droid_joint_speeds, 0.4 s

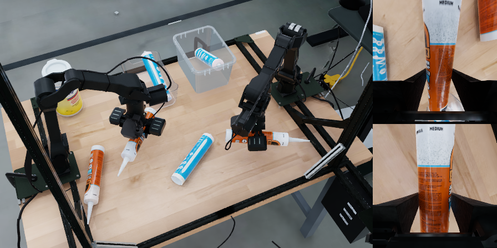R joints 34 109 81 -68 -8 61, -199 -207 86, -7 -17 -98, -88 47 -1, 46. L joints -2 97 68 -62 -1 128, -15 167 92, -1 0 -100, 66 75 0, 47. Camera -843 352 1225, 56 -25 -79, -40 -91 0

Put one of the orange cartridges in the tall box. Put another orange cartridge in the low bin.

[-0.16, -0.15, -0.09, -0.06, 0.04, -0.05, 0.60, 0.03, -0.08, 0.17, -0.16, -0.11, -0.03, 0.61]
